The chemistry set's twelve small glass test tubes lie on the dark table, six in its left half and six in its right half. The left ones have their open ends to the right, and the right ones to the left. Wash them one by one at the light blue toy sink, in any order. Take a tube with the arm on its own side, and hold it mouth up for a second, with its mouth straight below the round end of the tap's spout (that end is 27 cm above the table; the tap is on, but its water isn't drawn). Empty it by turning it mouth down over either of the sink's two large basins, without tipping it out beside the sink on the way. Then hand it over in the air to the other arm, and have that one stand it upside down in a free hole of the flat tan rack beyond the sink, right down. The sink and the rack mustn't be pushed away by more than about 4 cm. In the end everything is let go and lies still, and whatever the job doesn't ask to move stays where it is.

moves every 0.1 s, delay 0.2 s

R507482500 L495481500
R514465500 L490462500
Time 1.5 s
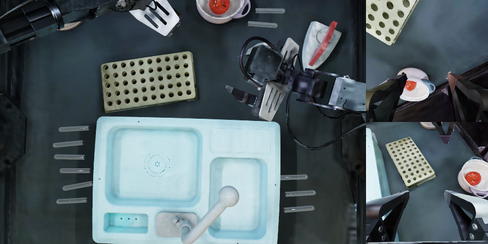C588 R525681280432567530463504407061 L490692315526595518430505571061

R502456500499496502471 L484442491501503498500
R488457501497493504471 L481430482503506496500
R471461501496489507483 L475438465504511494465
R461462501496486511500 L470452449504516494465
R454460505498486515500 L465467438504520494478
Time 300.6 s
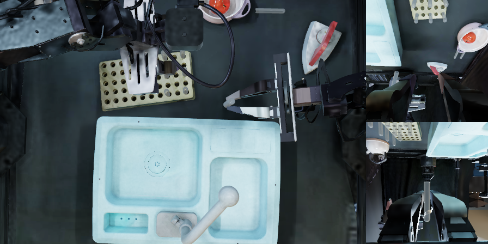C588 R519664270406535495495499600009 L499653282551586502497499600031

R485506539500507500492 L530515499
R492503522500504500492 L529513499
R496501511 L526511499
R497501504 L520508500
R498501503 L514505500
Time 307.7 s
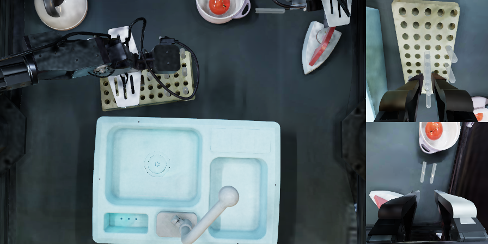C588 R562684321470595510507513401024 L477698281517599502489500599008

R491523501495502503500 L493504502
R492518501 L493504502
R496510499 L493504502
R499505497 L492504502
R501502496 L492504502
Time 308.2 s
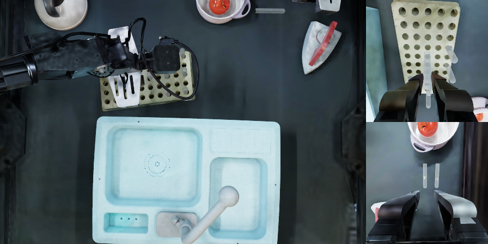C588 R559693324465594503500503400024 L477698281517598502489500599008

R501502495 L494503501
R501502495 L496502500
R501502495 L496502500
R502502496 L496501500
R502502495 L496501500
R502502495 L496502500
R502501496 L496501500
R502502495 L496502500
R502502496 L496502501
R502502495 L496501500
R502501496 L496502500
R502502496 L496502500
R502502496 L496501500
R502502496 L496501500
R502501495 L496501500
R502501496 L496501500
R501500498 L496501500
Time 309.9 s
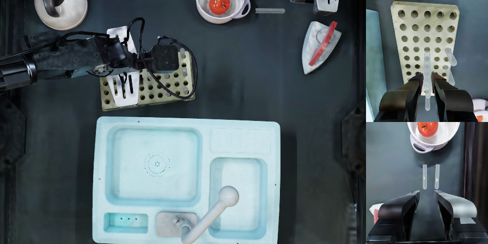C588 R559693324465594502500502400024 L476699281516599502488500599008

L497500501
L498500501
hold
hold
hold
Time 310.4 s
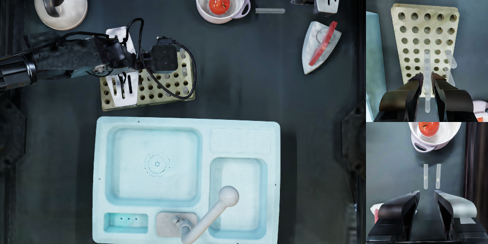C588 R559694323465594501500502400024 L475700281516599502488500599008

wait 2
R500498500
R493512501 L499502500501500499493
R488526501 L499505500
R485534500 L499507500
R484536499 L500507500500501499493
R484535499 L500508500
R489526499 L500507500500500499493
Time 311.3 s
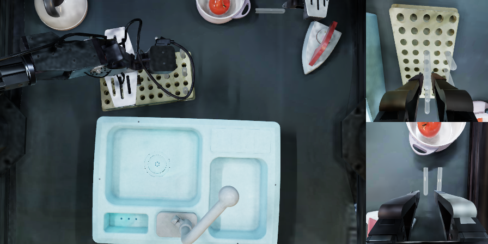C588 R555702323465593502500502400024 L475701281517599503489499599008

R491522499 L499508499500499499493
R492521500 L499508499500500498493
R494517499 L500506499
R495514499 L500503500500499496493
R496513499 L499504499500499494493
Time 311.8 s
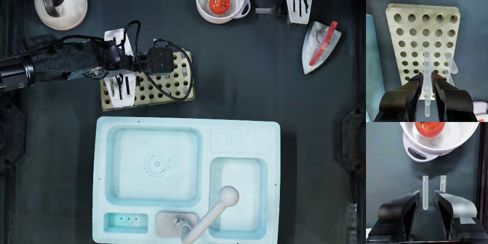C588 R550711323464593502500502400024 L475703281520598503489499599008

R496512499 L497502499501500489493
R497511499 L496501499502500486493
R498509499 L495501500502499484493
R499508500 L495502500502499483493
R499507499 L495504500501498485493
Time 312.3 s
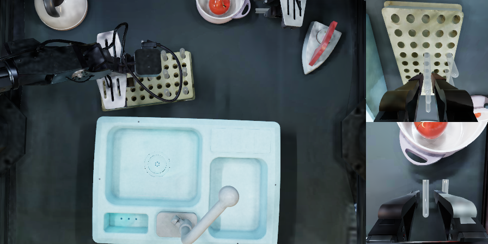C588 R549715323464593502500502400024 L473703281535593505490498600008

R499505499 L496504499501498487493
R499504499 L497505499500497493493
R500503499 L499506500499497497493
R500503499500500500476 L499506499
R500503499500500500476 L499505500
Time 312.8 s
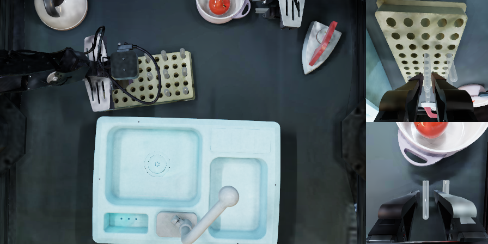C588 R549716323465593502500502400024 L472703281550586507489498599008

R500502499500500500488 L498506500
R500502499500500499492 L498506500
R500503499500500499492 L499505500
R501503499500500499492 L499505499
R501503499 L499506499
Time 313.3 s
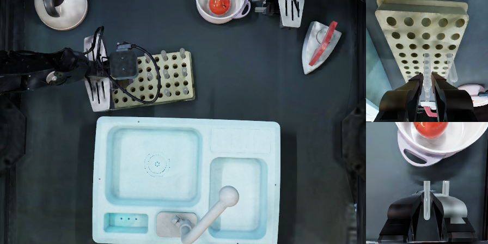C588 R549716324464593502500503400009 L472703281551586507489498599008

R501503499 L499506499
R501503498 L499506499
R501503498 L499506499
R501503498 L499505499
R501502499 L499506499
R501502499 L499505499
R501502498 L499505499
R501503498 L499505499
R501503498 L499505499
R501502499 L499505499
R501502499 L499505499
R501502499 L499505499
R501502499 L499505499
R501503498 L499505499
R501502498 L499505499
R501501499 L499505499
R501503498 L499504499
R501502498 L499502499
R501502498
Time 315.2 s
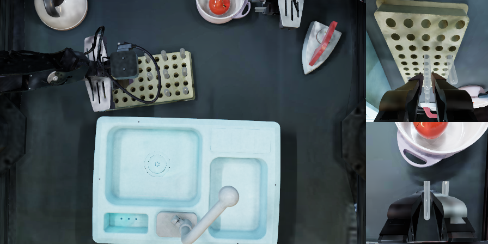C588 R548716324464593503500503400009 L472704281550586507488499599008

R501502498
R505486498 L500503499
R508470498 L499505499
R510445494 L499506499
R510426491501500502492 L499506499
R504423483505501503492 L500503500
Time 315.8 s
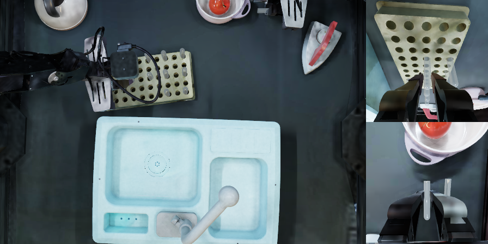C588 R550709321466594501500501400009 L472705281550586507488499599008

R497428475509502503492
R482443462515503507492 L500501500500501501514
R469457450519503511492 L500501500500501501512
R461465440520502519492 L500500500500500500508
R460468435519500526492
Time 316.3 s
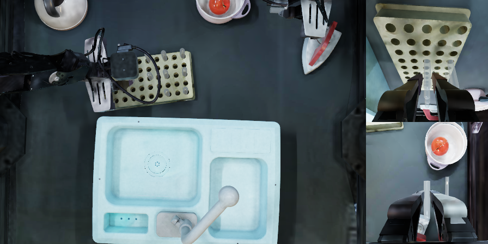C588 R547682307459590516494515401009 L471706281550587507489499599019

R466468430515497532492
R473467427511494535492
R481468427504492536492 L499492500
R485470426500489536492 L497485499
R485478434495488533492 L495473499
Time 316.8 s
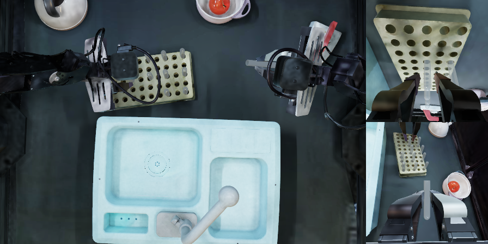C588 R534668274422557527488529405009 L471706281550587507488499599019

R482483441493487531492 L495464500
R479493449493488527492 L496449502501502499500
R476500454494487523492 L498438502
R481504456494489521492 L510430505501502498513
R486506458493489521492 L521428507501502498513
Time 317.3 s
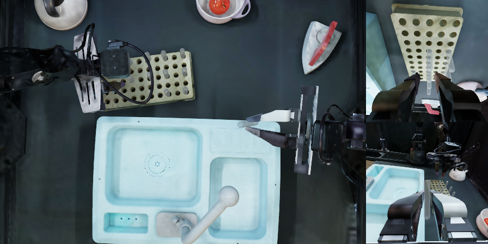C588 R527661247402517506496514401008 L468691280549587505489500599019

R496504458493489521492 L540431507501503499507
R503502460493490520492 L555434506501505499500
R509500463493490518492 L560445502501506499500
R511498466493490517492 L557452500501505499500
R498495477496493511492 L545463499502504499500
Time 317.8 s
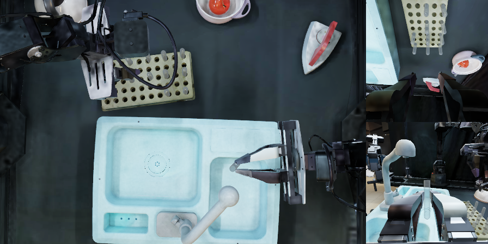C588 R526663229402486490510504401008 L485664283550587503493500600031

R486493485498496506492 L535471497502503499500
R480492492499499503492 L520481498
R480493495 L510487499
R486496497 L505491500
R492498498 L504492499
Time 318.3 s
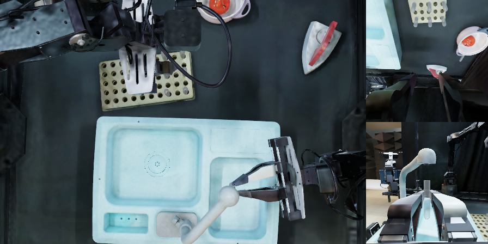C588 R523660223404476485515501401009 L498655282549587502497499600031

R495499500 L503493499
R497499500 L503492499
R497499500 L503492499
R497499500 L503492499
R497499500 L502493499
R497499501 L502493499
R497499500 L502494499
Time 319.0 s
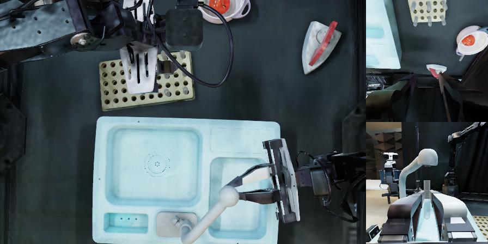C588 R522660222404476484516501401009 L498655282549587503497499600031

R497499501 L502494499
R497499501 L502494499
R497499501 L502494499
R497499500 L502495499
R497499500 L501496499
R498499500 L501497499
R498499501 L500498500
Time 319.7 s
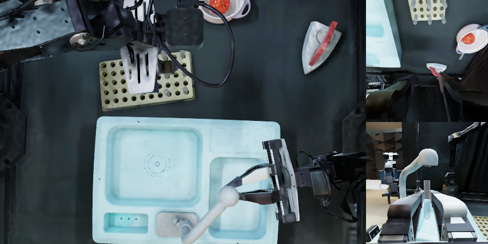C588 R521660222404476484516501401009 L499654282550586503497499600031

R498499501
R498499500
R498499500
R498499501
R498499501
R498499501
R498499501
R498499501
R498499501
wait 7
R514501499512500498492
R528501497525499497492
R532503495539499498492
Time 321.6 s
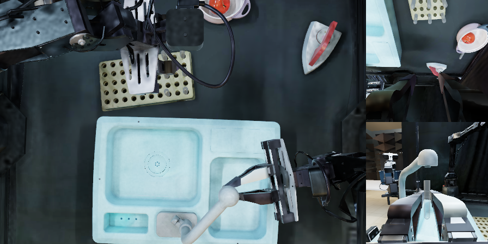C588 R521660222404476484516505401009 L499653282550586503497499600031

R529507494548498499492
R519508494553498502492
R511508494555498504492
R506508496555497505492
R504507497555497506492
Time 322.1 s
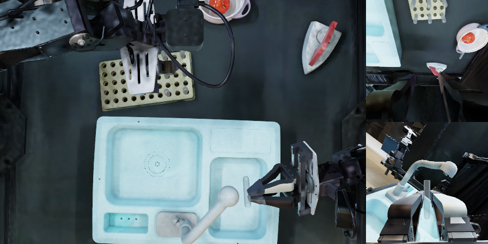C588 R531661219405490470514572432008 L499653282550586503497499600031

R502504500554496508492
R501501498554494509492
R500501497554492511492
R500501496553490512492
R500500496552488513492
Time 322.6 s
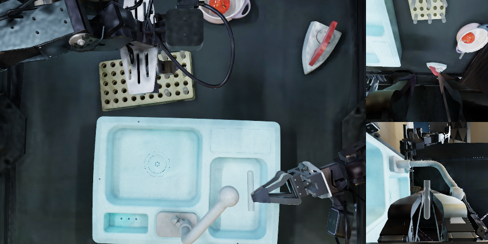C588 R533665219408507462501599515008 L499653282550586503497499600031

R500500496552488513492
R499501499553488514492
R499501501553487515492
R498501505549489514492
R498499508546490513492
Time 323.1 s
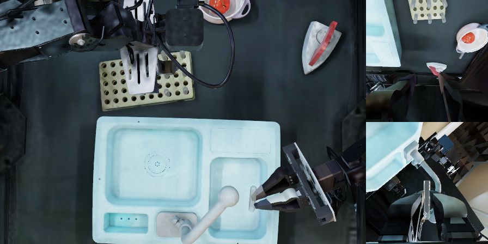C588 R533665219413521456472552581008 L499653282550586503497499600031

R498498508535492510492
R497497507527494508492
R497498505516497505492
R498498502507499502492
R498499500
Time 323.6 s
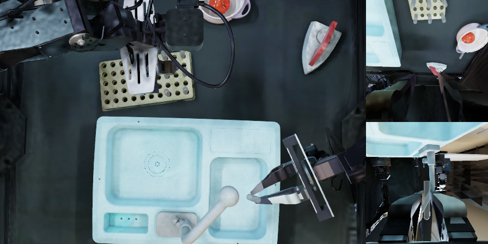C588 R532665223413530460458501591008 L499653282550586503497499600031

R498498500
R498498500
R498498500
R494498518501505500492
R489498537501509500492
R486498559501515499492
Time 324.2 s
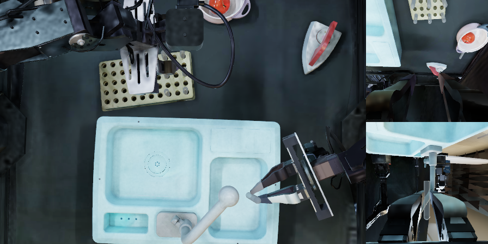C588 R532665224413530461459499591008 L499653282550586503497499600031

R487499569502517498492
R485500571502517497492
R482500570501516497492
R476501569500515498492
R472500568500514498492
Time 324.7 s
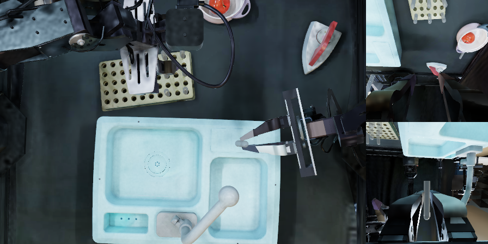C588 R526664252407534484483499598008 L499653282550586503497499600031

R472502563500512499492 L509504500
R474503559501511500492 L518509500
R480503548501508501492 L526514500
R485501538500507501492 L528517500
R491499521500504501492 L527514500
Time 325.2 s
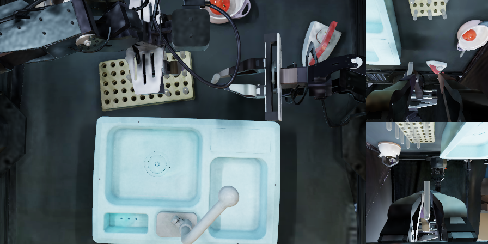C588 R515666279407536501501499600008 L503654282551586503497499600031

R495498509 L524511501
R498498503 L518509501
R498497502 L513507501
R498496501 L507506501500500501494
R498497501 L503505501500500501494
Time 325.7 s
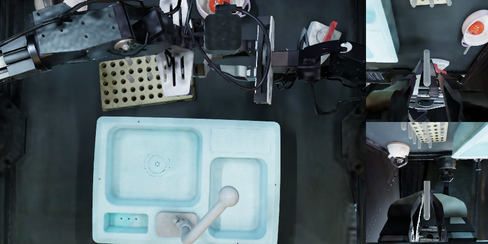C588 R514667284407536503504500600008 L513658282551586503497499600031

R499496501 L501504501
R499497502 L501504501
R499497502 L501505501
R498496501 L501504501
R498497501 L501504501500500501474
R499498501 L501504501500500501474
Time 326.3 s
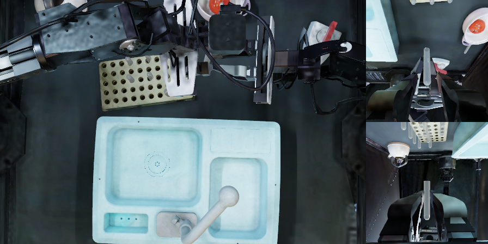C588 R513667284407535504504500600008 L513658282551586503497499600026

R499497502 L501505501500500502488
R498496501 L501505501500500502493
R499497501 L501505501500499501493
R499497501 L501505501500499501493
R499497501 L501505500
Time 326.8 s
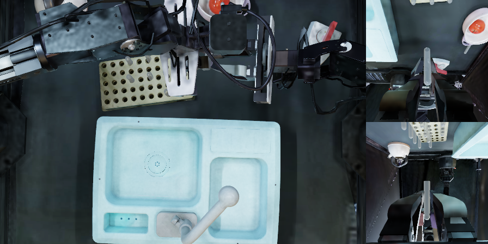C588 R513667284407535504504500600008 L513658282551586503497498600008

R499497501 L501504501
R499497501 L501504501
R499497501 L501504501
R499497501 L501504501
R499497501 L501504501
R499497501 L501505500
R499497500 L501504500
R498497500 L500504500
R498497499 L500504500
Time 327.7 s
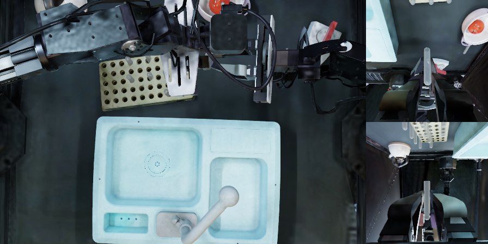C588 R514667284407536504504500600008 L513658282551586504497498600008

R498497499501500501517 L500504499
R498497499501500501517 L500504499
R499497499500500500513 L500504499
L500502499
R500499498
R500499498
R500499498
